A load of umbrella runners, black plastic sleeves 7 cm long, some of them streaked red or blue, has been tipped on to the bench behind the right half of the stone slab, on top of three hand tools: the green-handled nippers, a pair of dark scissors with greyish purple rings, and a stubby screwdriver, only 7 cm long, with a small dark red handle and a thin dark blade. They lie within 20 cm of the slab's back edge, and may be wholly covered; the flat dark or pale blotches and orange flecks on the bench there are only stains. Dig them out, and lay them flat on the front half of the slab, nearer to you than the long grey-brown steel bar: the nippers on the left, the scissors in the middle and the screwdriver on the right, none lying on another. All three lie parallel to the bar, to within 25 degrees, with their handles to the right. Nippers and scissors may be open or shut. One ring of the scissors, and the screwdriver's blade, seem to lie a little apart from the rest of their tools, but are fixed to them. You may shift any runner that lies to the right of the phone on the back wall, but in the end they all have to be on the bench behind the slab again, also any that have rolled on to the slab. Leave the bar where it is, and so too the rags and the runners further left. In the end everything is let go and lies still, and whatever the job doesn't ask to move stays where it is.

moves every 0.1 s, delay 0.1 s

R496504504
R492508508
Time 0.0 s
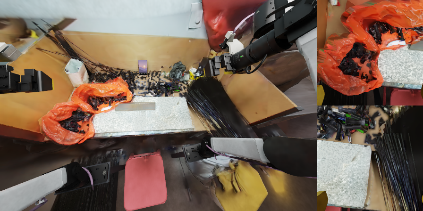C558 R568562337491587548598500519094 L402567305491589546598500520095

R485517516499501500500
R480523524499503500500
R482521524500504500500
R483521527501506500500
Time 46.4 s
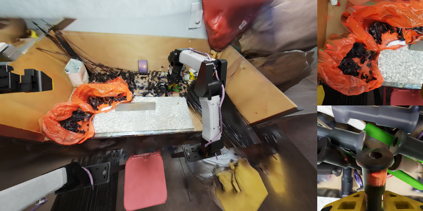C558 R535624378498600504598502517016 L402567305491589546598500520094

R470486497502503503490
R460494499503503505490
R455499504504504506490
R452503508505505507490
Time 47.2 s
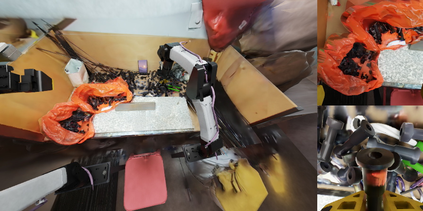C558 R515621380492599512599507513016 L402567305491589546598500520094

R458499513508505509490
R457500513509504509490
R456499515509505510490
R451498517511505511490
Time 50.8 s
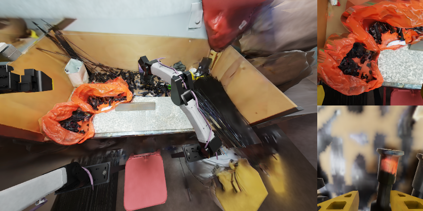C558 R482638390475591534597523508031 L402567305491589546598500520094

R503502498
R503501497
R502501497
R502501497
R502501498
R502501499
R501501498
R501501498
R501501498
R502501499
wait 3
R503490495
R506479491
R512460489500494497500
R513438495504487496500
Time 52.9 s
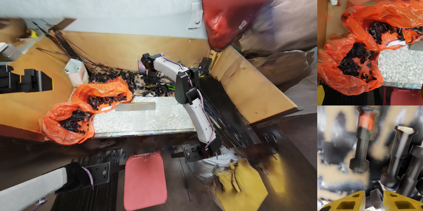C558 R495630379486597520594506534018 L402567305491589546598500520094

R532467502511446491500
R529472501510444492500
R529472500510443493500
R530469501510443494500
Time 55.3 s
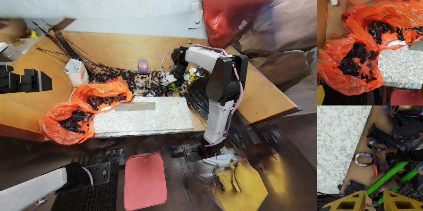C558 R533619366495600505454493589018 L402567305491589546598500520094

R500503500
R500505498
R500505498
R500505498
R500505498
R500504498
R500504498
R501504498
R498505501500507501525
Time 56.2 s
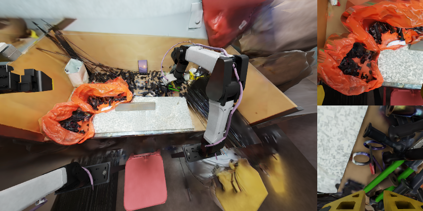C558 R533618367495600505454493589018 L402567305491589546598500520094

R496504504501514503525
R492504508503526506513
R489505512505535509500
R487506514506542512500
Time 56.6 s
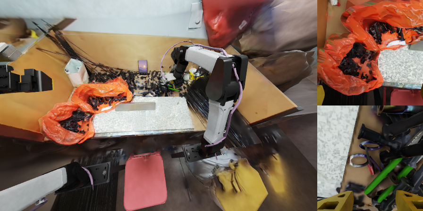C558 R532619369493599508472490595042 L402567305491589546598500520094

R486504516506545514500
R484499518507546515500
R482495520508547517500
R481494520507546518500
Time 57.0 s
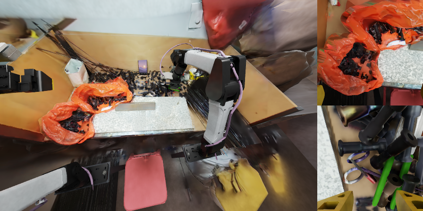C558 R530623373489598515516487598042 L402567305491589546598500520094

R480493519507545519500
R482490518507539518500
R485489515507532516500
R488487512506521512500
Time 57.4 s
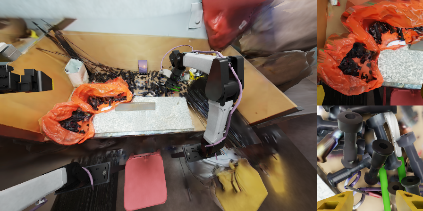C558 R527625377484596523554489584042 L402567305491589546598500520094

R491485510506513508500
R492483508506507506500
R493484506506503504500
R493484506506502504500
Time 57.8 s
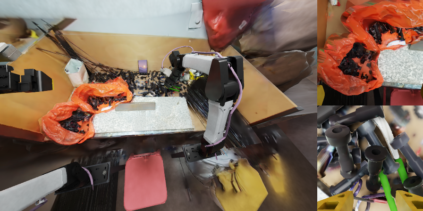C558 R527625378483596524562491578042 L402567305491589546598500520094

R493484506507501503500
R494485505506500503500
R497488503505500502500
R499494502
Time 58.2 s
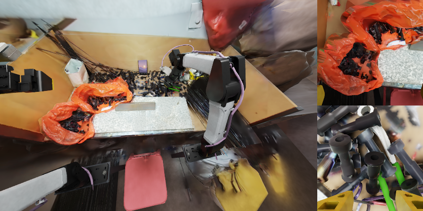C558 R525621380481594530563489577042 L402567305491589546598500520094

hold
R501503499
R501503499
R501503499
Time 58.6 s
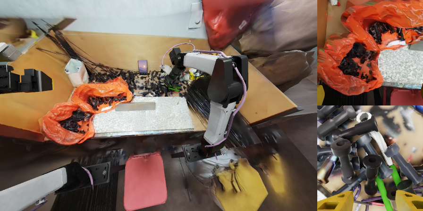C558 R525620380481593531563488576042 L402567305491589546598500520094

R501503499
R501503499
R501502500
R501502500
R501502500
hold
R497511504
R494519507
R494521508
R493525508
R494523508
R494520508
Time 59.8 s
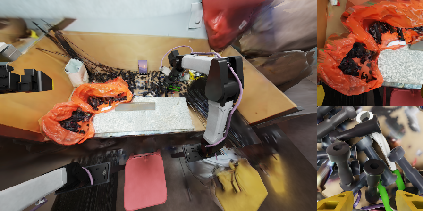C558 R524625381481593530563488577042 L402567305491589546598500520094

R495516507
R496515506
R497515506
R497516506
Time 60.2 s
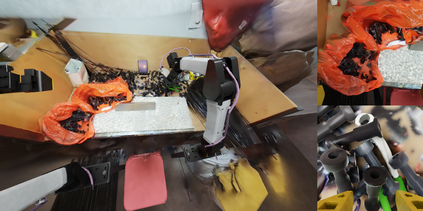C558 R523628382480593531563488577042 L402567305491589546598500520094

R497517506
R497517506
R497514505
R497511504
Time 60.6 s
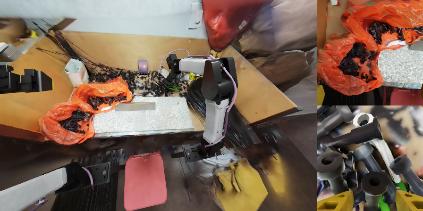C558 R523631383480593530563488577042 L402567305491589546598500520094

R498508503
R498507503
R499507502
R500504502
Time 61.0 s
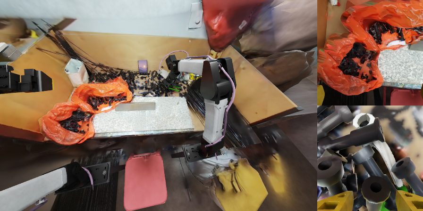C558 R522633383481593530563489577042 L402567305491589546598500520094

R500500502
R500497502
R500497502
R499498502
R500498501
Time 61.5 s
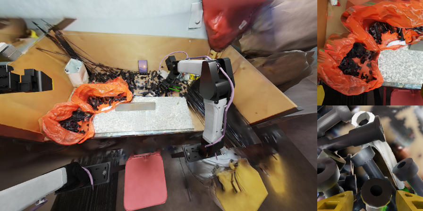C558 R522633384481593531563488576042 L402567305491589546598500520094

hold
hold
hold
R500501499499500500460
R500501499499500500460
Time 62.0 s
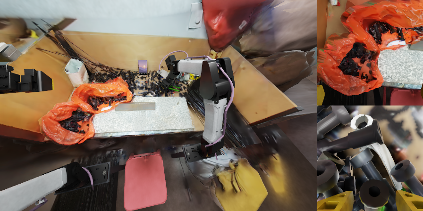C558 R522633384481593531563488576025 L402567305491589546598500520094

R500501499499500500476
R500501499499500500476
R500501499499500500476
R500490499
R500479499
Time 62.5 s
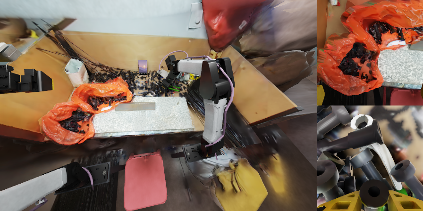C558 R522633384481593530563488576025 L402567305491589546598500520094

R500465502
R501456504
R502464517502499498490
R505478526503499497490
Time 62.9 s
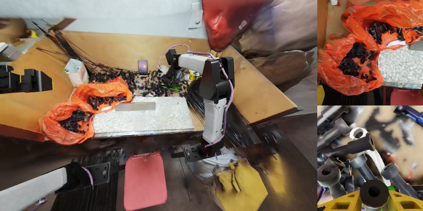C558 R521620388480592533564487576025 L402567305491589546598500520094

R507494528502498495490
R510508529500498494490
R514510533501498493490
R514505537503498494490
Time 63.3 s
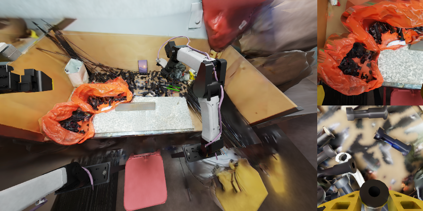C558 R519619400481591537562482576025 L402567305491589546598500520094

R513509532504498494490
R512516525504498495490
R511517512501498495490
R509520506499498496490
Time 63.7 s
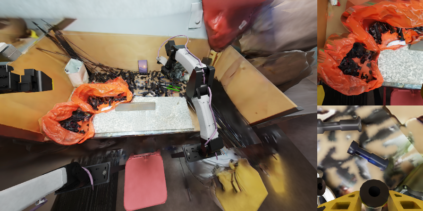C558 R521623409484590540561477576025 L402567305491589546598500520094

R507516506
R507515505
R507513505500499498490
R507514504
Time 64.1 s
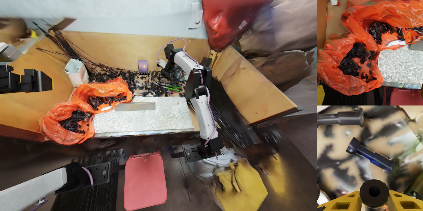C558 R521629409485591538560478577025 L402567305491589546598500520094

R507510505
R507509504500500498490
R507510504
R507513504499500498490
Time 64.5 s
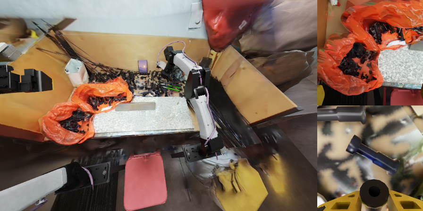C558 R521631409485592537559478577025 L402567305491589546598500520094

R507512504
R506508504
R507503502
R507501503500500499518
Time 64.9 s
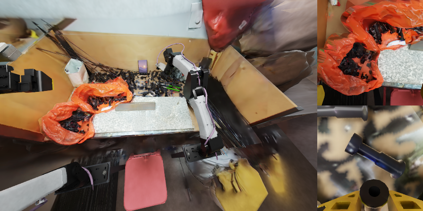C558 R521634409486592537559479578025 L402567305491589546598500520094

R507501503500500499518
R507501503500500499516
R508502501
R507502500
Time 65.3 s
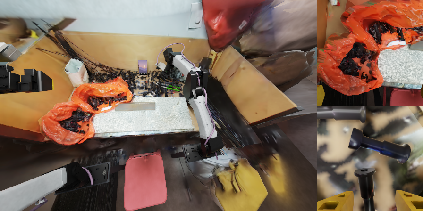C558 R521633410486592537560478577041 L402567305491589546598500520094

R505502500
R502502499
R499502498
R499502498
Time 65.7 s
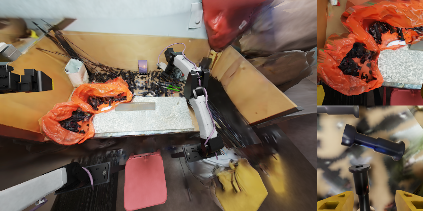C558 R523634410486592537559478577041 L402567305491589546598500520094

R499502499
R499502499
R499502499
R499502499
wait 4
R501491497
R502482493
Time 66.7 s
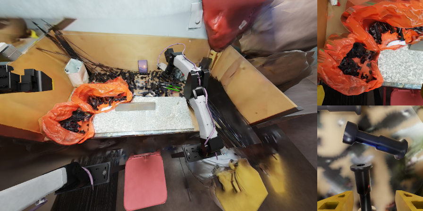C558 R523635410487592536559479578041 L402567305491589546598500520094

R502465485500496497500
R502443480502492495500
R502433465503482489500
R502437448502473483500
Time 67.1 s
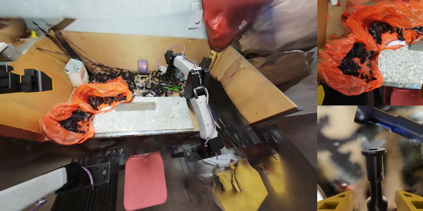C558 R526633403491595529554480582041 L402567305491589546598500520094

R500452442500469482500
R497464450500469483500
R499475466501475487500
R503480475501481489500
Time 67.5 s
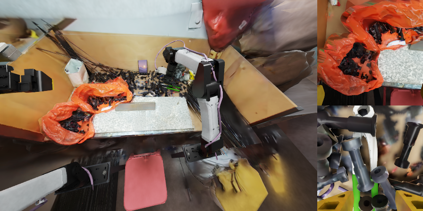C558 R524625384499597522523478595041 L402567305491589546598500520094

R503480488502488494500
R501477496504493497500
R499476500505496500500
R499476499504497500500
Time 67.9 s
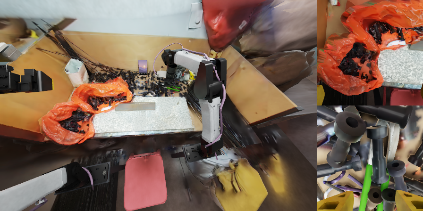C558 R525626381503598520513479597041 L402567305491589546598500520094

R498476499504498501500
R498476499504499501500
R498479500504499501500
R498486500503499501500
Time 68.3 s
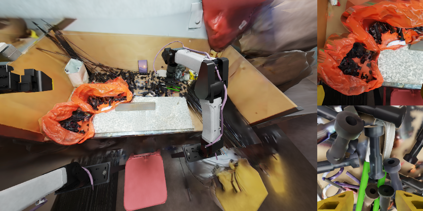C558 R525621381502597524512476596041 L402567305491589546598500520094

R499495499
R500502499
R501505499
R501504499
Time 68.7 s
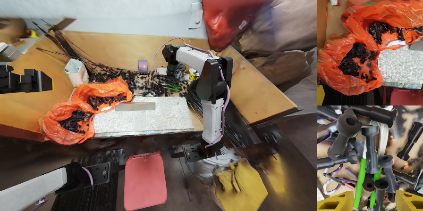C558 R525619381502597525511475596041 L402567305491589546598500520094

R500504499
R500504499
R500504499
R500504499
R500503500
R500503500
R500502500
R496509504495500500485
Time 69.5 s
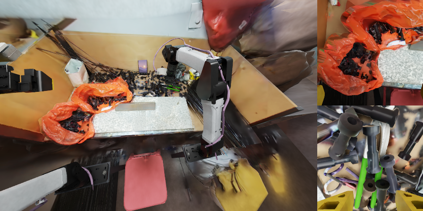C558 R525619381502597525511475596041 L402567305491589546598500520094

R492516507491499501485
R487525512487499501492
R487534508484498501500
R493529500485499501500
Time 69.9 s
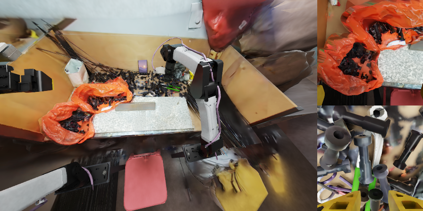C558 R521624387501598520511480597027 L402567305491589546598500520094

R498525492487499500500
R501520490490499500500
R500513495493499501500
R500516498495500501500
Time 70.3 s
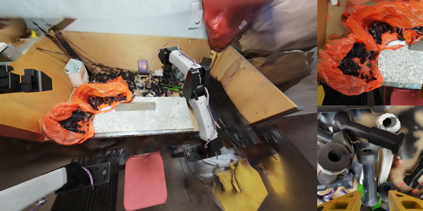C558 R520630386501599511510489599027 L402567305491589546598500520094

R501518499496500501500
R501519498497500501500
R501517499
R500514502
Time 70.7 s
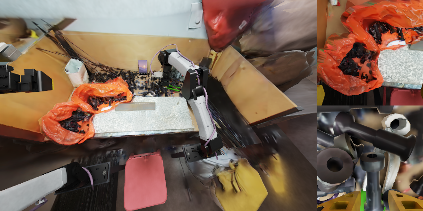C558 R520635384502600507509493599027 L402567305491589546598500520094

R499509505
R499510505
R499511503
R499507504
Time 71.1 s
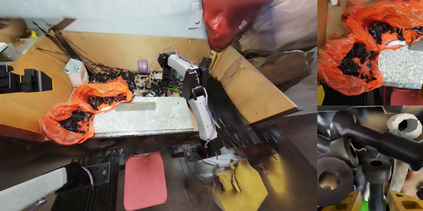C558 R520637385502600508509492599027 L402567305491589546598500520094

R499505503
R499504503
R500504501
R500504501
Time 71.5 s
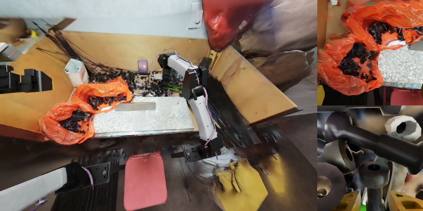C558 R520637386502600509509491599027 L402567305491589546598500520094

R500503501
hold
hold
hold
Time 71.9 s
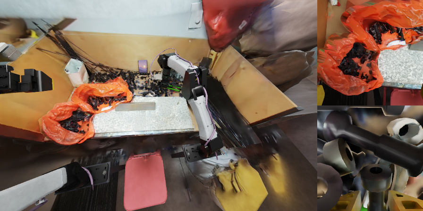C558 R519638385500600508509492599027 L402567305491589546598500520094

R501501502
R501501502
R501501502
hold
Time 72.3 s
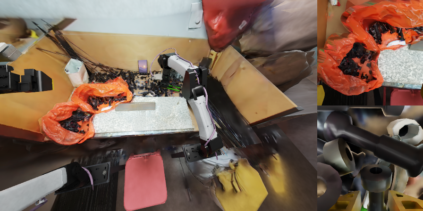C558 R519638385500600508509492599027 L402567305491589546598500520094

hold
R500502500
R501502500
hold
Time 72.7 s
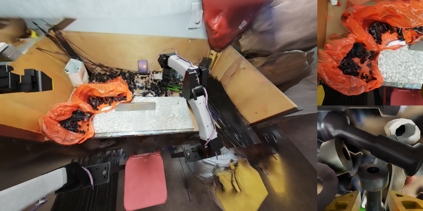C558 R519638386500600508509492599027 L402567305491589546598500520094

hold
hold
hold
R500499500500500500473
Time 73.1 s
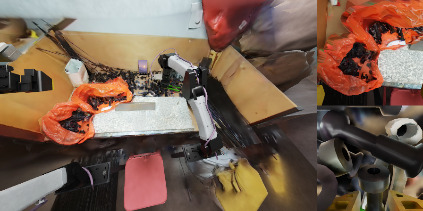C558 R519638386500600508509492599027 L402567305491589546598500520094

R500500500500500500473
R500500499500500500483
R500500499500500500483
R500500499499500500483
R500489499500500500490
R500477499502500501490
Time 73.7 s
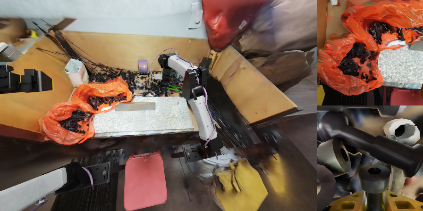C558 R519638386500600509509491599018 L402567305491589546598500520094

R498464500503502502490
R496454500504504503490
R487455507508511507490
R480470509509517510490
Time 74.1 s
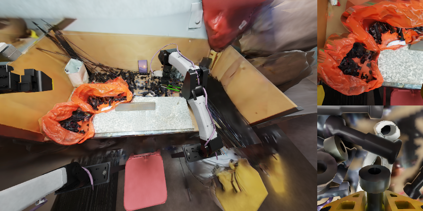C558 R518627389497599515512485598018 L402567305491589546598500520094

R476488507506521511490
R471488511507523513490
R465484516510524516490
R461486519511524517490
